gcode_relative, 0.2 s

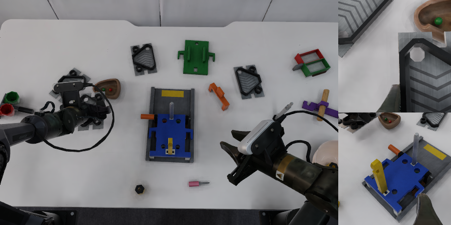R 179 -144 252, 57 58 -58, 68 -73 -6, 33. L 339 243 78, 55 -6 -84, 6 -99 11, 79. Camera -1 1 858, 38 0 -92, -1 -100 0

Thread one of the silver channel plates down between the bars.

T1 G91 G1 X0.0 Y0.0 Z0.0 A0.0 B0.0 C0.0 S32.5
T2 G91 G1 X-16.5 Y-8.1 Z-13.0 A3.0 B0.1 C-3.4 S38.1
